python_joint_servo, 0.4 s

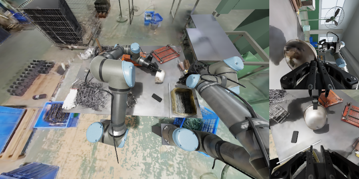R joints -95 -83 -126 -51 113 -63, 429 -343 167, 22 39 -89, 87 -50 -1, 33. L joints -98 -136 -68 -143 24 78, 522 -177 173, -50 -86 -8, -4 -7 100, 3. Camera 66 6 753, 41 6 -91, 6 -100 -4
right.servo_j([-1.655, -1.444, -2.204, -0.885, 1.976, -1.098])
right.gripper.move(0.033)
left.servo_j([-1.712, -2.381, -1.183, -2.499, 0.418, 1.365])
left.gripper.move(0.003)

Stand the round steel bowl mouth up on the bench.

right.gripper.move(0.032)
left.servo_j([-1.712, -2.377, -1.177, -2.510, 0.419, 1.365])
left.gripper.move(0.000)
